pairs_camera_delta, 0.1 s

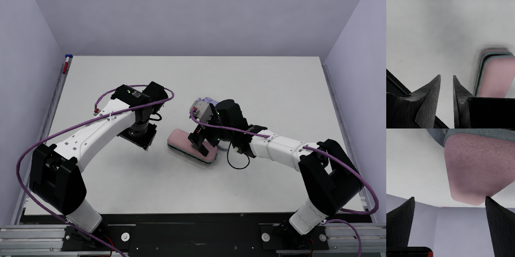R 24 21 985, -69 -9 72, -49 78 -38, 92. L -151 53 906, -23 37 90, 44 -79 43, 16. Camera 942, 2 -52 -86

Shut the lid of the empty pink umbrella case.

R: position x=+1 y=+15 z=+16 rotation rx=-1.4 ry=+1.3 rz=-0.7 grip=+1 | L: position x=-3 y=-2 z=-8 rotation rx=+0.4 ry=+0.4 rz=+0.6 grip=-1
